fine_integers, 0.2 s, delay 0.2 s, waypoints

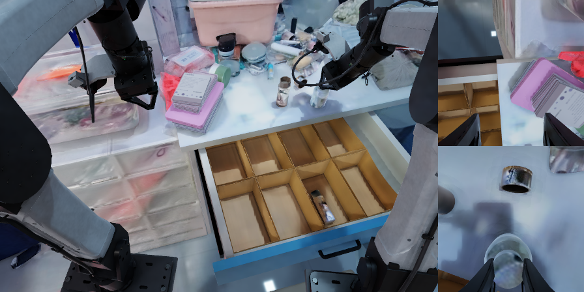R 490 -202 80, 40 28 -87, 64 -77 5, 22. L 302 205 193, 15 -1 -99, 94 32 14, 48. Camera -89 2 567, 59 9 -80, 10 -99 -5
48976,-20232,8017,-27368,-10139,-7371,2191,30154,20465,19343,17548,24451,1263,4832

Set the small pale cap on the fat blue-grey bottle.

48932,-20232,7902,-27292,-10078,-7414,6342,30135,20434,19396,17564,24439,1232,4848
